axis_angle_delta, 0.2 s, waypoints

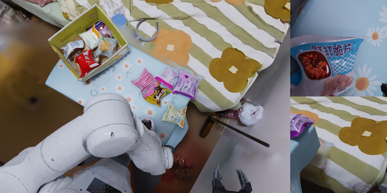R 250 -403 245, 75 32 -58, 39 -92 -1, 79. L 206 -33 129, 13 28 -95, 84 48 26, 78. Camera 314 22 1039, 4 2 -100, 49 -87 0

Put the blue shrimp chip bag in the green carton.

left position: -0.7 -1.2 -0.2; rotation: -0.44 0.21 -0.87 0.5; gripper: 7.9
